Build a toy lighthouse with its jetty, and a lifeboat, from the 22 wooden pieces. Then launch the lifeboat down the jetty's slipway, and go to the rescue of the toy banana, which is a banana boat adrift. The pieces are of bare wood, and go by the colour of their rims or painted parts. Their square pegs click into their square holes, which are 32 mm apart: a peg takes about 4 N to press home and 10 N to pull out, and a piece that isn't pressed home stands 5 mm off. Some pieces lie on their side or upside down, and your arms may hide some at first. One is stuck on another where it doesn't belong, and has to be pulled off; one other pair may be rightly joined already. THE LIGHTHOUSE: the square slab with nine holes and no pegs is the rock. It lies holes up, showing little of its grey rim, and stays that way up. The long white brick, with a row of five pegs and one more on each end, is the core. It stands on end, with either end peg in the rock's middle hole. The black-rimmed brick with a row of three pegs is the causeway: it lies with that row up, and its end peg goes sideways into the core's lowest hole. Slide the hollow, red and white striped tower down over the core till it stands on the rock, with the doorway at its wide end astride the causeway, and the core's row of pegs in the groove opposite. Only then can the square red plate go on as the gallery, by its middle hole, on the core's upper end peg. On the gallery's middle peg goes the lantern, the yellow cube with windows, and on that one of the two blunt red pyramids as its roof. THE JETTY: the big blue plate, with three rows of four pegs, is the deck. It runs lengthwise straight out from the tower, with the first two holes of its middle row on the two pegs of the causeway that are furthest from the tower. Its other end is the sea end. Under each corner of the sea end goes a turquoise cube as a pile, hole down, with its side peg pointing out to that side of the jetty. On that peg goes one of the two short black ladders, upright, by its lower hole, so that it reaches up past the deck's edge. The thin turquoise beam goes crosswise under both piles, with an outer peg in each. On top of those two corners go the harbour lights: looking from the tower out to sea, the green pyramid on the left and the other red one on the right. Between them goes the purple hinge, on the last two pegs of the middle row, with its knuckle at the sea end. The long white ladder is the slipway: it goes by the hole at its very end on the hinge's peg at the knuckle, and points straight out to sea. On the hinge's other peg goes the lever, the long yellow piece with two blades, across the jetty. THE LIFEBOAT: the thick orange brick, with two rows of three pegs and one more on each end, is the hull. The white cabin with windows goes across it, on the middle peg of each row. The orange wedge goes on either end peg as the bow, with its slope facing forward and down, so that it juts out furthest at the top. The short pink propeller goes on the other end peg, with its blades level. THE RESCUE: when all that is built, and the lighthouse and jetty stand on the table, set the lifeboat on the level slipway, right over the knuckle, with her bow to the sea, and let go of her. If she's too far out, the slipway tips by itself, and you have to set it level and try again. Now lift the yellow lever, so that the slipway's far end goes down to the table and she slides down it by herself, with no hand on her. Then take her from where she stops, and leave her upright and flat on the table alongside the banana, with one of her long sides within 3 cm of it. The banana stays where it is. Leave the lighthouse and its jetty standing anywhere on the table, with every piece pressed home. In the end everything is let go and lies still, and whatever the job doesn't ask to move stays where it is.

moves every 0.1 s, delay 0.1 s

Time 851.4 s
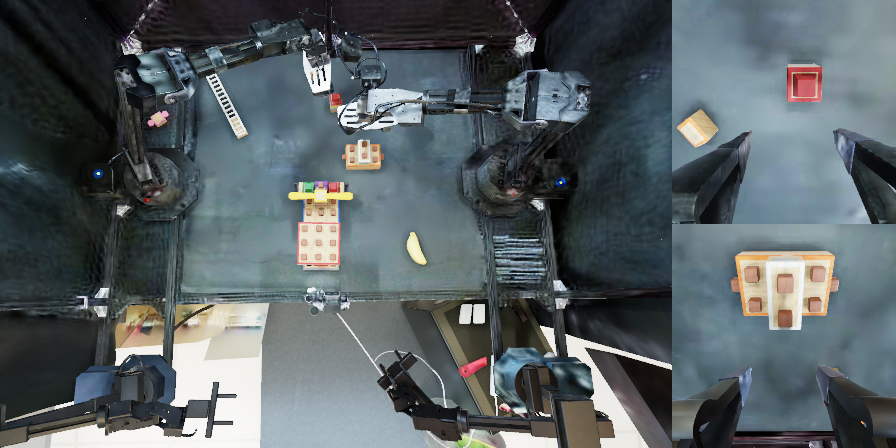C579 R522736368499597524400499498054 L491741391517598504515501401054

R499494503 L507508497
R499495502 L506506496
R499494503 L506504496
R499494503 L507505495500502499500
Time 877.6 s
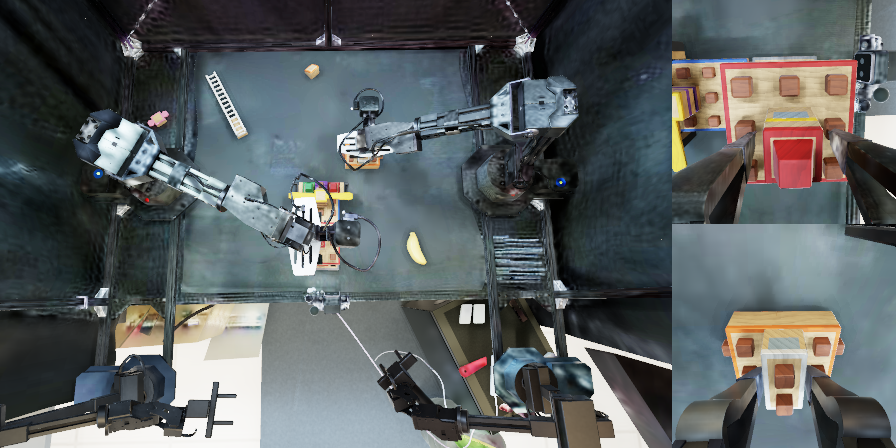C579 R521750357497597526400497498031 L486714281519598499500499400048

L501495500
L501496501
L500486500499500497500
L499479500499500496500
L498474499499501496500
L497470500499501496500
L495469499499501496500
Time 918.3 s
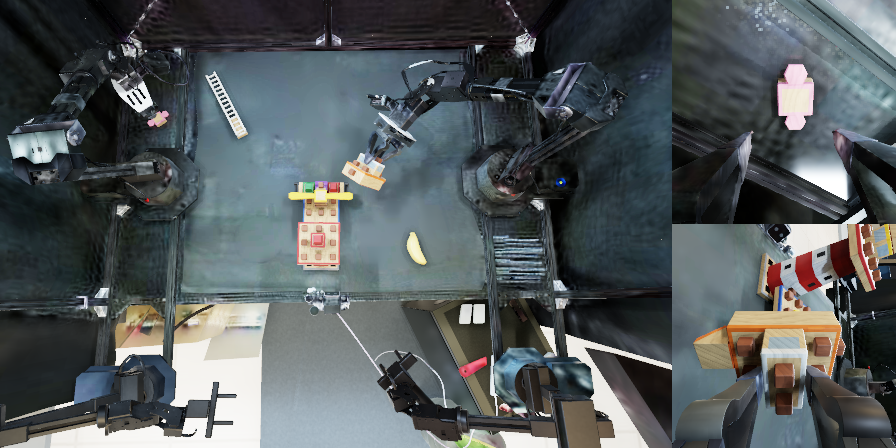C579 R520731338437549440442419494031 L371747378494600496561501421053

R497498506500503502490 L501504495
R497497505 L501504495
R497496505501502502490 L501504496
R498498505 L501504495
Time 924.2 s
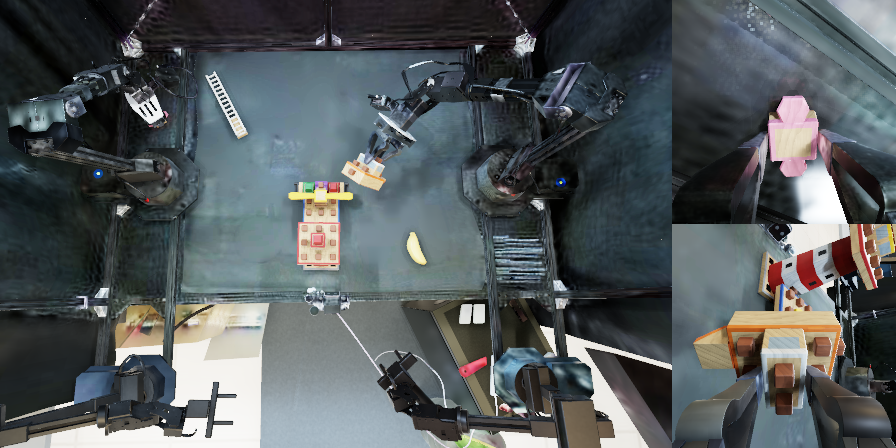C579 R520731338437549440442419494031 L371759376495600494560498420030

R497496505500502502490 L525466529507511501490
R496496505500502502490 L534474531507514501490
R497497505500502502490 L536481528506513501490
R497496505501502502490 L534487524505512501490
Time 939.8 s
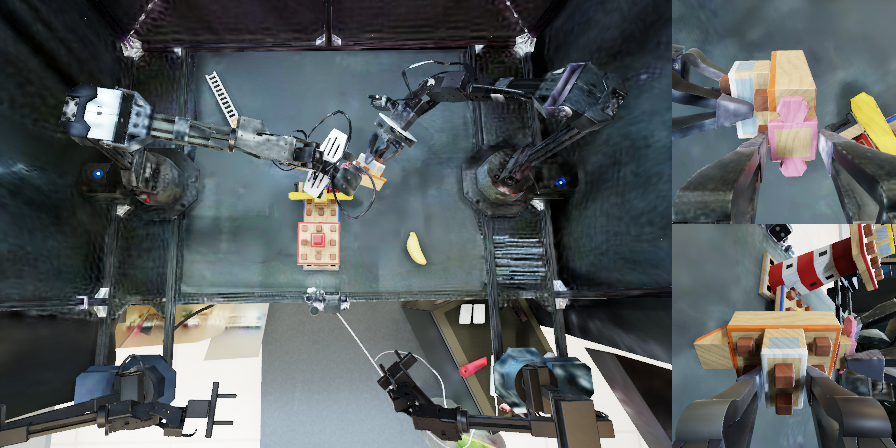C579 R520731338438549439442419494031 L507726329554584509454539420030

R495495505501502503490 L501498499
R495495506501502502490 L501498499
R495496505501502502490 L501498499500501499519
R495496506501502502490 L501498499500501500519
R495495506501503503490 L500498500500500500513
R495494505501502503490 L500497500
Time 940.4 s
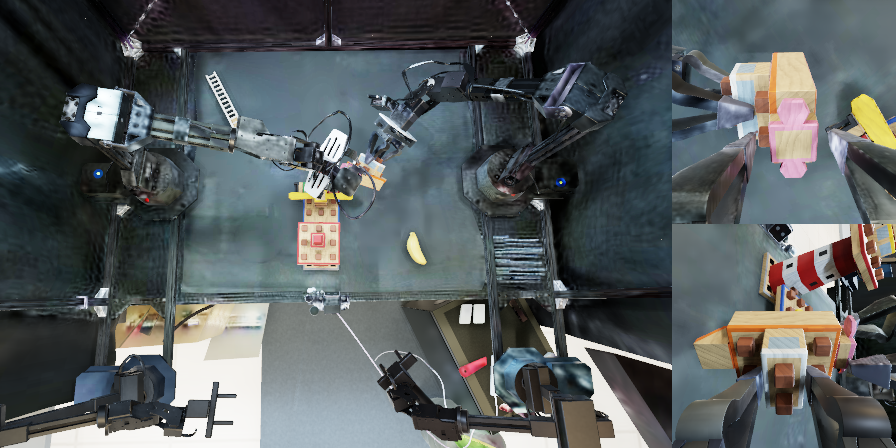C579 R520731338437549440441419495031 L507726329554583509454539420047

R496495505501502503490
R496495505501502503490 L500498499
R496496504501502502490
R496495505501502503490
R496495504501502503490
R496495504500502503490 L501498499
R496494505501502503490
R497496504 L492487497500501499500
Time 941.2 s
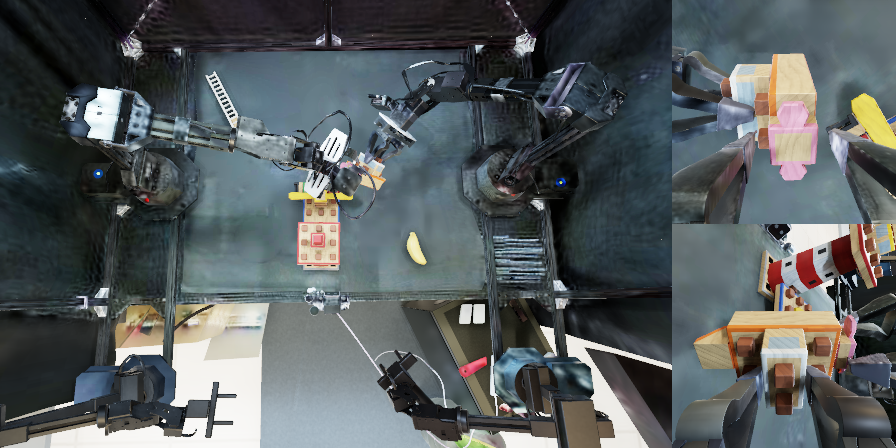C579 R520731338437549440442419495031 L507726329554583509454539420047

R497495504 L484476494
R505495506501501503490 L478478508501502501500
R513493507502501503490 L475491522503502505500
R518492511502502504490 L476501532504501507500
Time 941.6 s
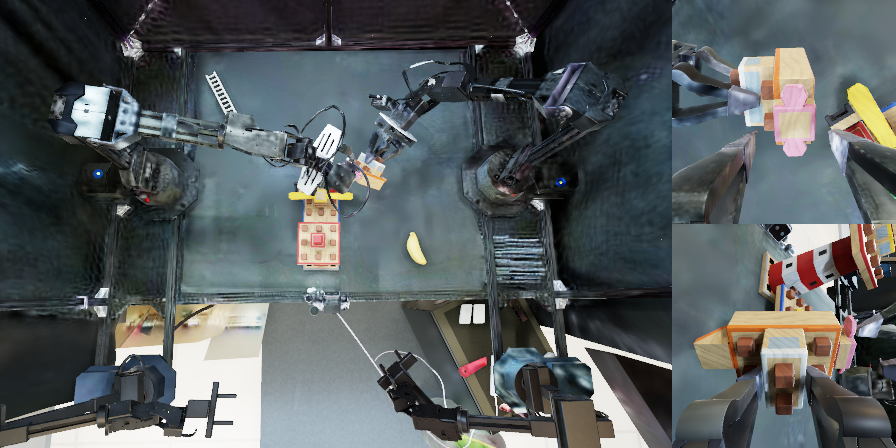C579 R522731339437549440442419495031 L502720331554584509451540422047

R519494506504499502490 L477507539504499508507
R519496500505495501490 L477511539504500508507
R518497494506492500490 L477513537504501509500
R511497497505495500490 L483509525502501506500
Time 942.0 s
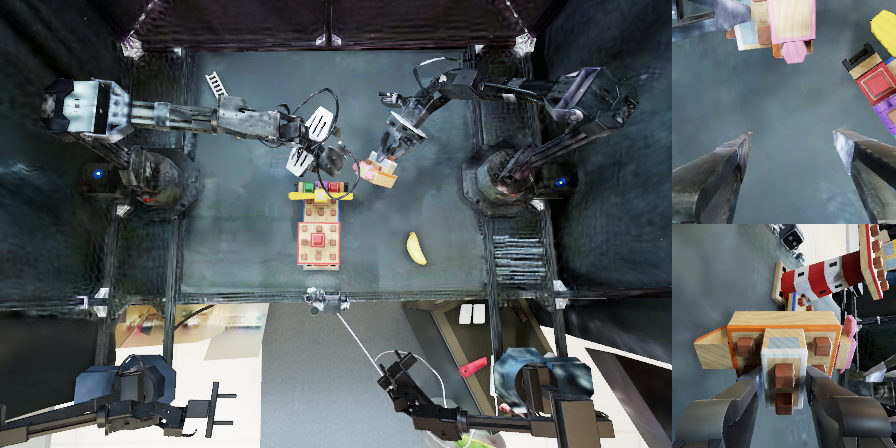C579 R530731338442553438441420487031 L494723344545588513447539425054

R507498495506494500490 L481510523502501506500
R505498492507492500490 L478511525502502507500
R504497488508490500490 L474513532502502509500
R503496488509489501490 L471513534501502510500
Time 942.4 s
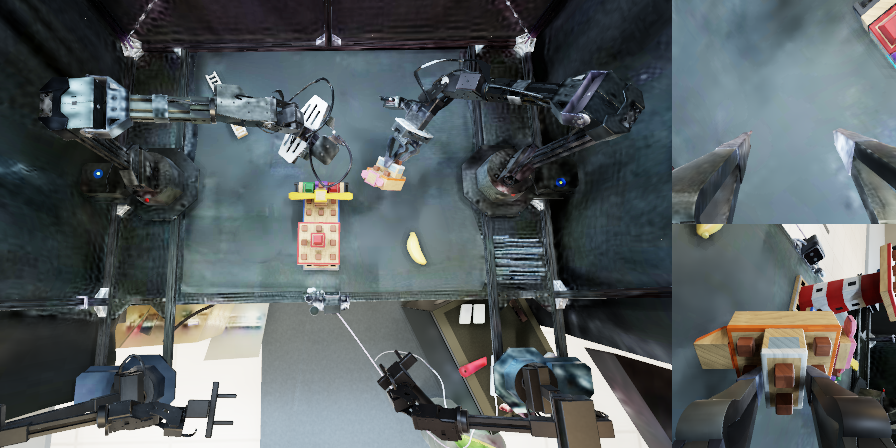C579 R534732335450559436440423476031 L488726353538591515442536427054

R502495491510489501490 L469514533501502510500
R501495494510489501490 L469514531500503509500
R501495495510490501490 L467514528499503509500
R501494495510490502490 L464515526498503509500
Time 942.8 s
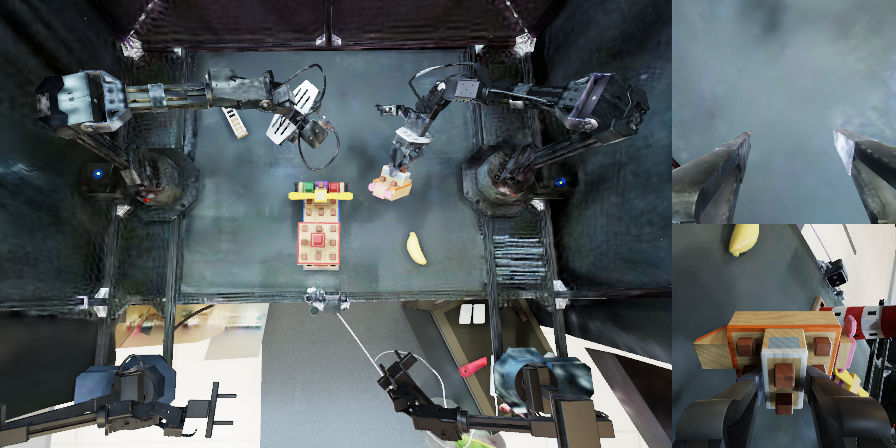C579 R537733332461567436443428460031 L477730364529595514435530430054

R501495495511490502490 L464515525498504509500
R500494496511490502490 L463515523497504509500
R499494496511490502490 L461515522496504509500
R499494498511490502490 L461513519495504509500
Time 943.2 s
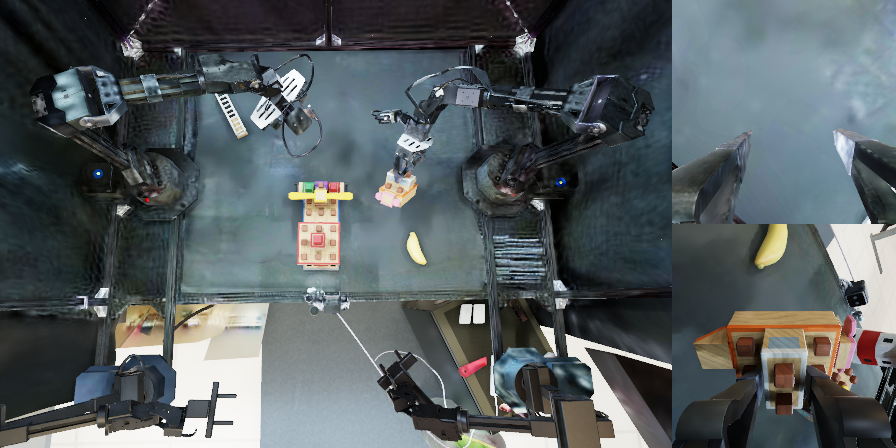C579 R540733329471575440448435445031 L465734373520597511429522433054

R498493499511491503490 L460513518494505508500
R498492499511491503490 L458514514493506507500
R498492499511491503490 L458514513492506507500
R497491501512491504490 L456514509491506506500
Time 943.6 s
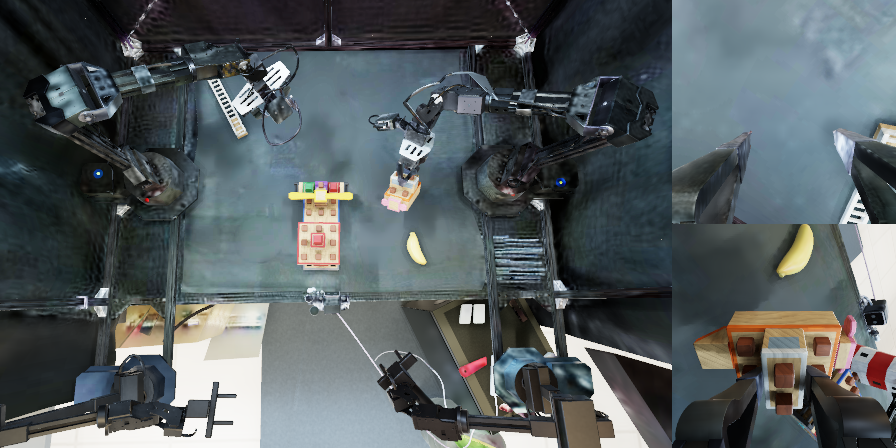C579 R542733329479582447455444431031 L452737380512599503422512438054

R496491501511491504490 L456513506490506505500
R495491502511491505490 L455512504489506504500
R494489503512491505490 L455511501488507502500
R494488503513491505490 L455511497487508500500
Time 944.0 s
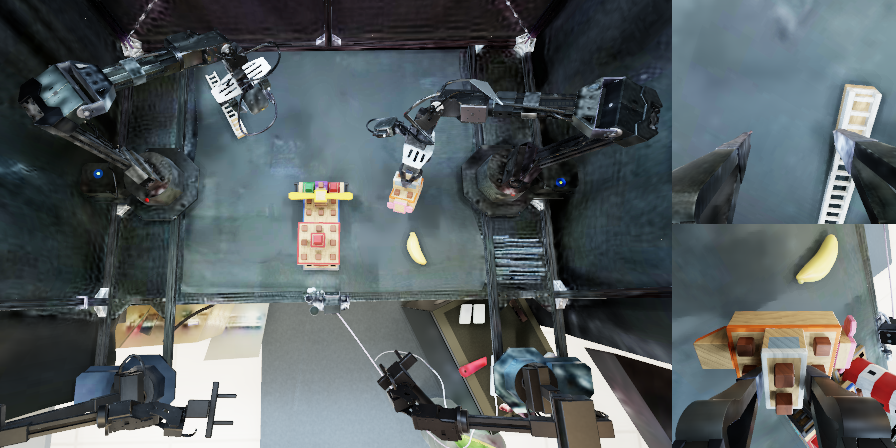C579 R543732329484588456464453419031 L438740383508599492417502445054

R493487502512492506490 L460509495488506499500
R492486503513491507490 L466517489488505498500
R491484504513491507490 L472524484488505497500
R490485503511493507490 L479523484490504497500
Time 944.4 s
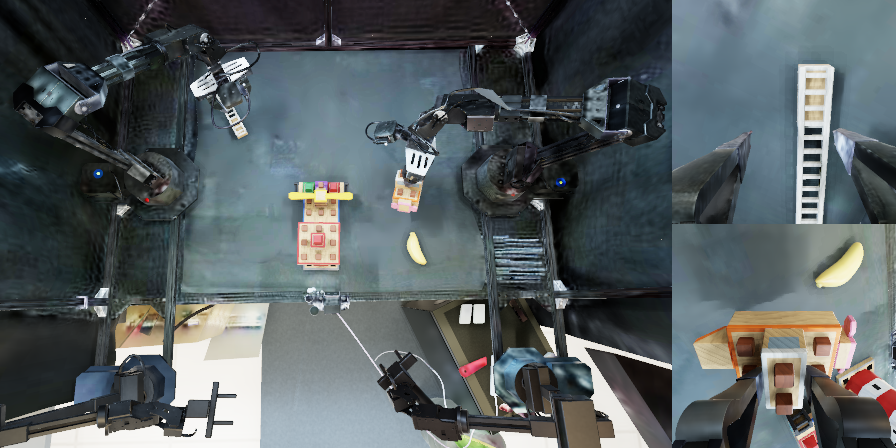C579 R543730330486594469475466409031 L426745382511597480413499452054

R489483504512493508490 L488515488493502499500
R488480505514491509490 L494510490494501501500
R486477505516490510490 L496507490495501501500
R486476504514491510490 L497506492496501501500
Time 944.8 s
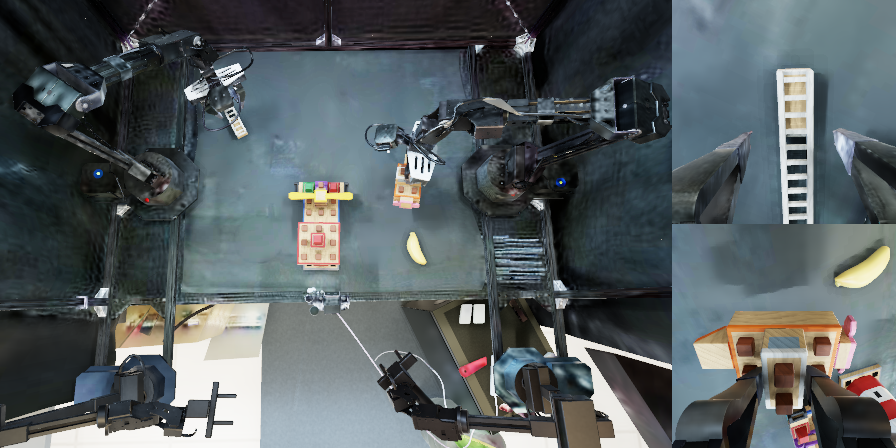C579 R542726332484597482487480403031 L424747381512596477412499453054

R486478503511493509490 L497505492496501501500
R487481502508495509490 L497506492496500501500
R488483502506497508490 L497506492496501501500
R488482501505497508490 L497505493496500501500
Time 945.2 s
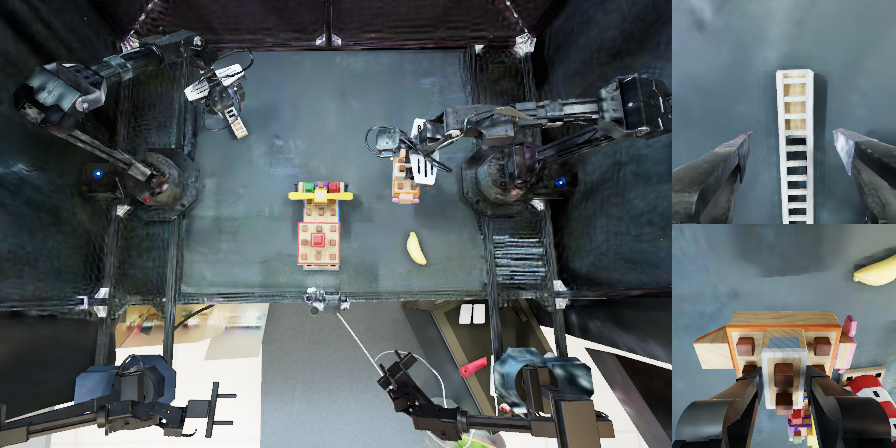C579 R540721333479597492495491401031 L424747381512596476412499453054

R488483501505497508490 L496506491496501501500
R488482500505497508490 L497506492496501501500
R488482499505497508490 L497505492496501501500
R489485499503498507490 L497506492496500501500
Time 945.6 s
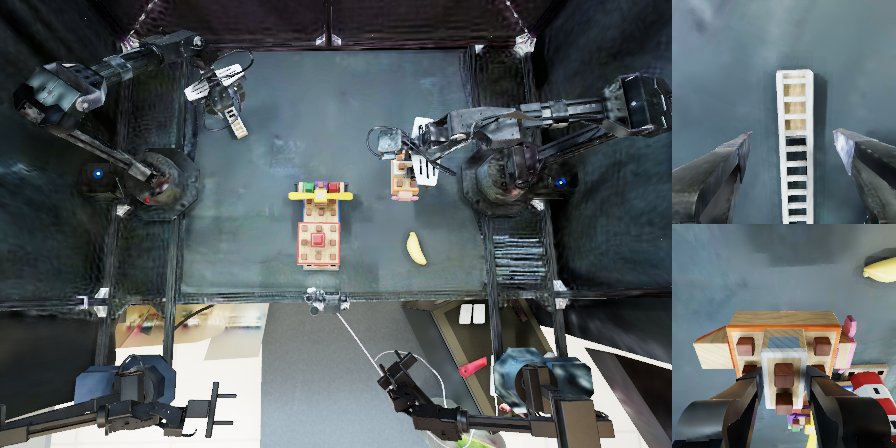C579 R539718333475597498499498400031 L424747381512596476412499453054

R490488499501499506490 L496506493497501501500
R491490500499500505490 L497506493497500501500
R491490499499500505490 L497505493497501501500
R491490499499500505490 L496505492496501501500
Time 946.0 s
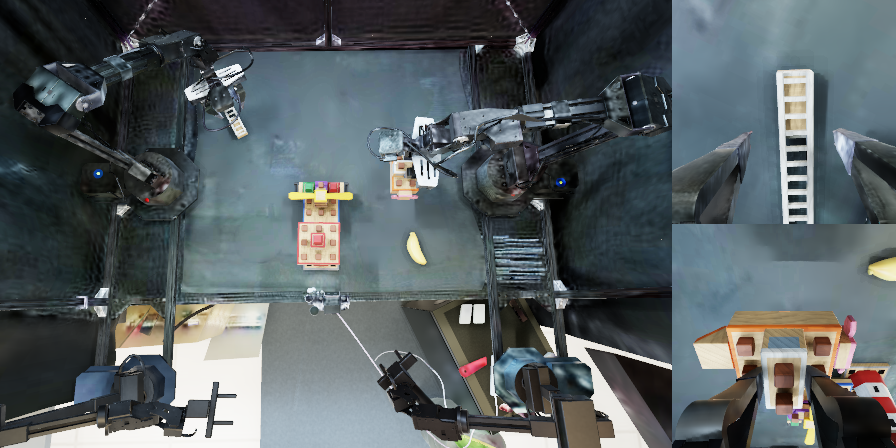C579 R539717333474597499500499400031 L424747381512596477412500453054

R491491498499500505490 L496506492496501501500
R491491498499500505490 L496505492496500501500
R491490498499500505490 L496505492496500501500
R492492499499500504490 L496506492496500501500
R492491498499500504490 L496505492496500501500
R492492499499500504490 L497505493496500501500
R492491499499500504490 L497505492496500501500
R492491499499500504490 L496506492496501502500
R492491499499500504490 L498515484495501501500
R492492499499500504490 L499523478493501501500
R492492499499500504490 L500522478493501501500
R492492499499500504490 L500521481494502501500
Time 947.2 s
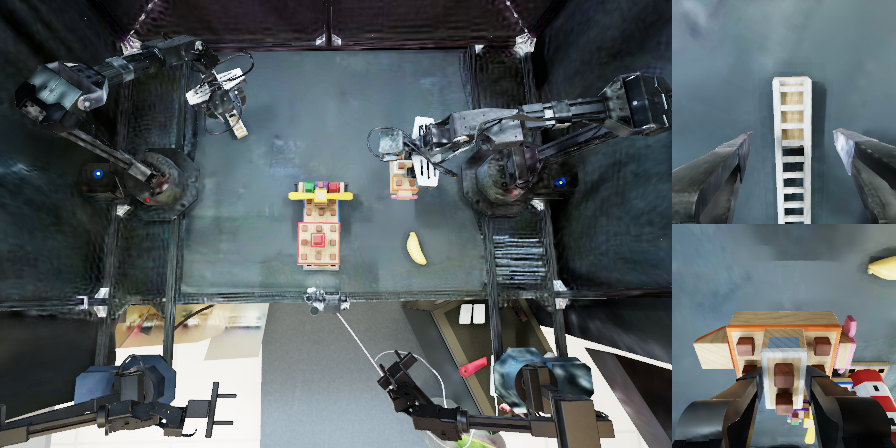C579 R539717333474597499500499400031 L424751378513596474412499452054

R492492499499500504490 L500521483496502501500
R491491499499500505490 L499517486497501501500
R492491499499500504490 L499515486496501501500
R491491499499500504490 L497515486496501502500
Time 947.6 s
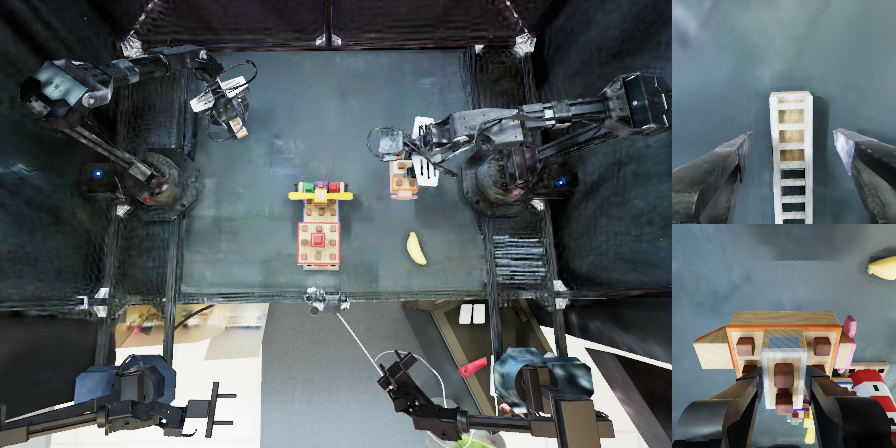C579 R539717333474597499500499400031 L425755376513596474412499452054

R492492499499500504490 L498515487496502502500
R492492499499500504490 L498513487496502501500
R492492498499500504490 L498513487496501501500
R492492499499500504490 L498512488497501501500
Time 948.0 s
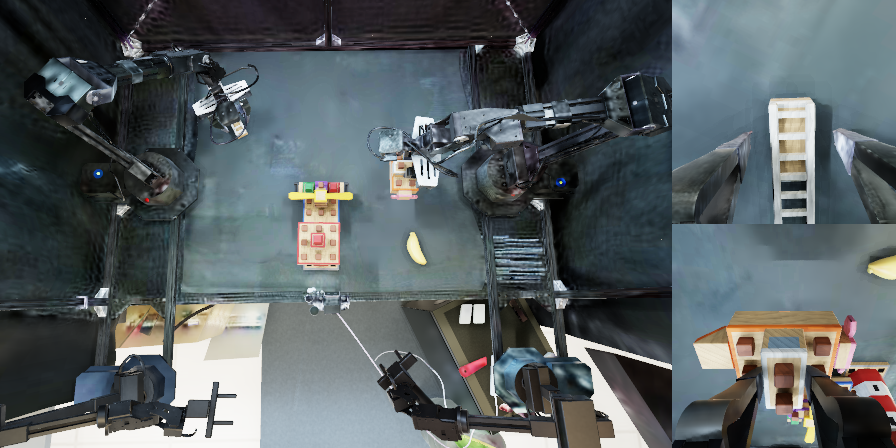C579 R539717333474597499500499400031 L425758375513596474412498452054

R492492499499500504490 L498513487496502502500
R492492498499500504490 L496512488496502502500
R492492499499500504490 L496509488496502502500
R491492499499500504490 L496507489496501501500
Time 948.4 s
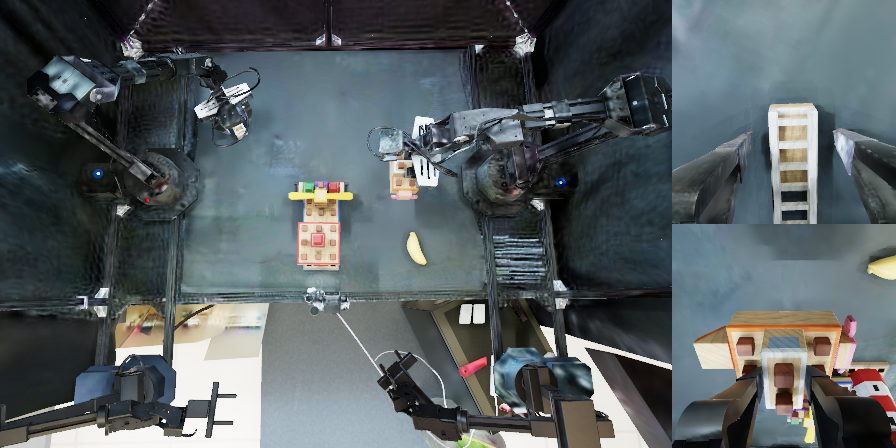C579 R539717333474597499500499400031 L426760375512596474412498452054

R492492499499500504490 L497506488496501501465
R492492498499500504490 L496506489496502501465
R492493499499500504490 L496505490496501502478
R492492499499500504490 L496505489496501502490
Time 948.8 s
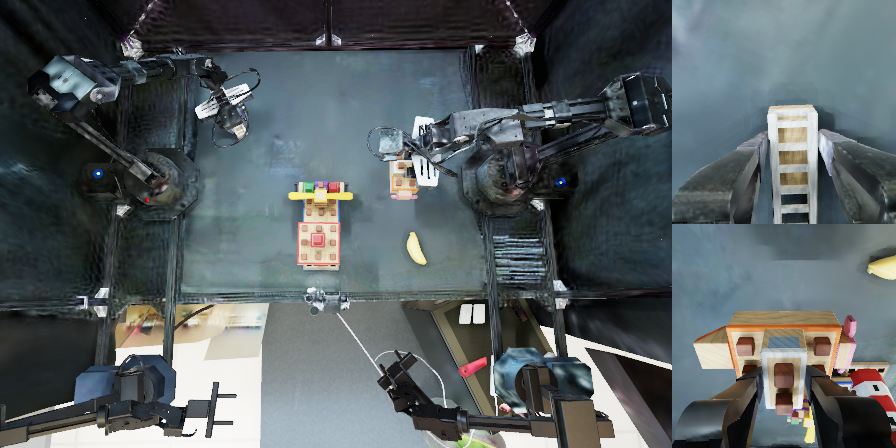C579 R539717333474597499500499400031 L426761375513596474412499452031

R493493499499500504490 L496506489496501502490
R492492499499500504490 L496505489497501502490
R492492499499500504490 L496505489496501502490
R493493499499500504490 L495505489496502502490
R492493499499500504490 L496505490496502501490
R491492499499500504490 L496505489496501502490
R492492499499500504490 L496505490496501502490
R492492499499500504490 L495505490496501502490
R492492499499500504490 L496505489496501501490
R492492499499500504490 L496505490496501502490
R492492499499500504490 L496505490497501502490
R492492499499500504490 L496505489496501502490
R492492499499500504490 L496505490496501502490
R493493499499500504490 L496505489496501501490
R492493498499500504490 L496505489496501501490
R492492499499500504490 L496505490497501501490
R492493499499500504490 L496505489496501502490
R492493499499500504490 L497491491497501501490
R492492499499500504490 L498478493498501501490
R492493498499500504490 L517469494499505501490
R492492499499500504490 L533469493499509502490
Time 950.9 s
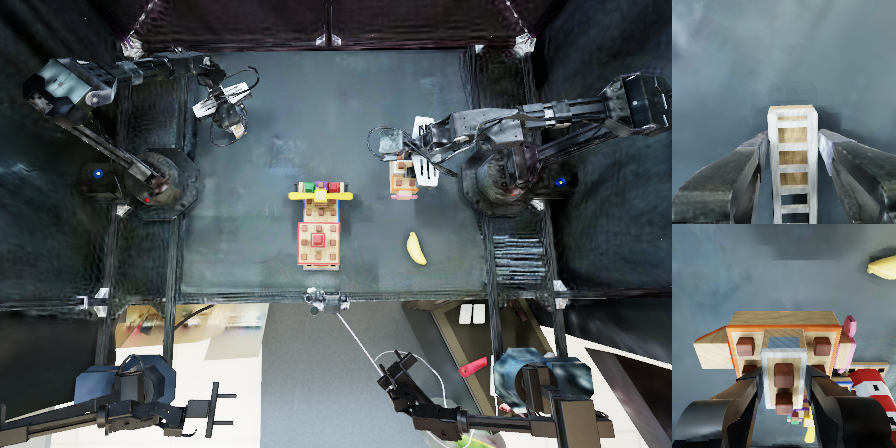C579 R539717333474597499500499400031 L427755374512596473412497453031

R493493499499500504490 L541474487500511502490
R492492499499500504490 L540481485500511502490
R492492500499500504490 L537486485500509502490
R492492499499500504490 L536487483500509502490
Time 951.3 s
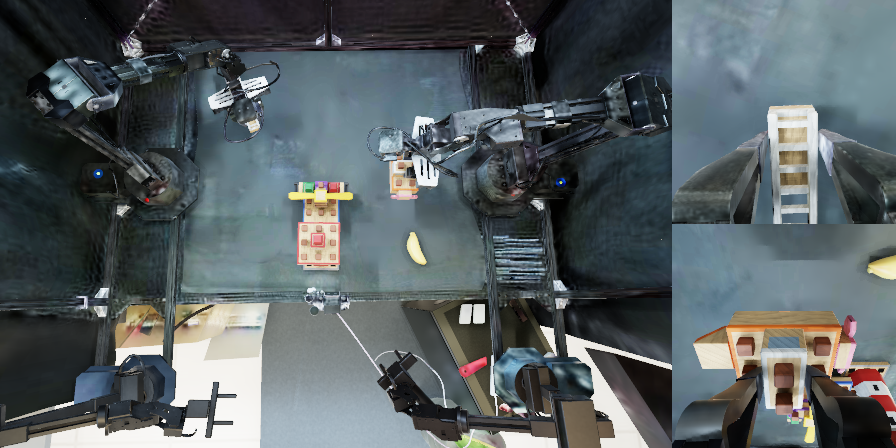C579 R539717333474597499500499400031 L441746373508597475407498463031

R493493499499500504490 L535487480500509502490
R492492499499500504490 L535487478500509502490
R492492499499500504490 L533488476499509502490
R493493499499500504490 L531489474500508501490
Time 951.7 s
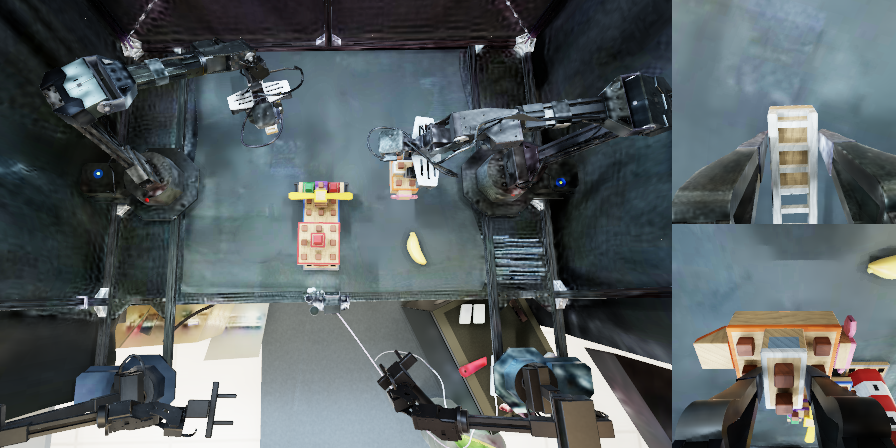C579 R539717333474597499500499400031 L454741369504597477404497472031

R492492499499500504490 L531488472500508501490
R492493499499500504490 L530487470500508501490
R492492499499500504490 L528489468500508501490
R492492499499500504490 L527489467500508501490
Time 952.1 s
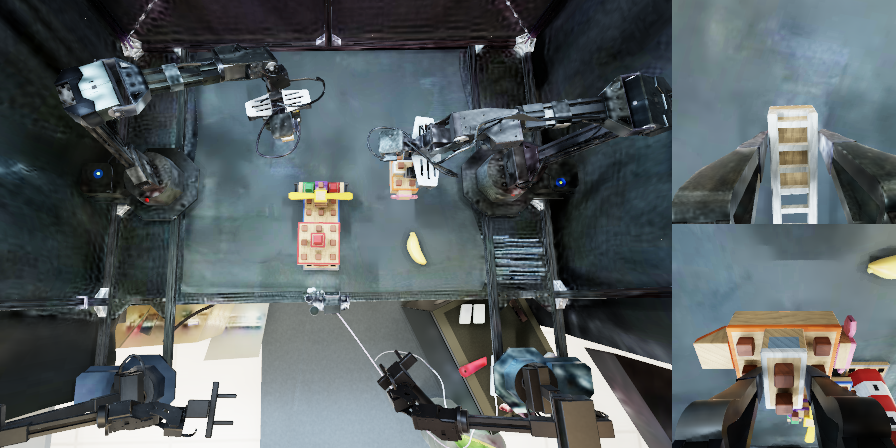C579 R539717333474597499500499400031 L465736361503598478402498479031

R493493499499500504490 L525489466500508501490
R493493500499500504490 L523489464500508501490
R492492499499500504490 L522489463500508501490
R492492499499500504490 L521490462500508501490
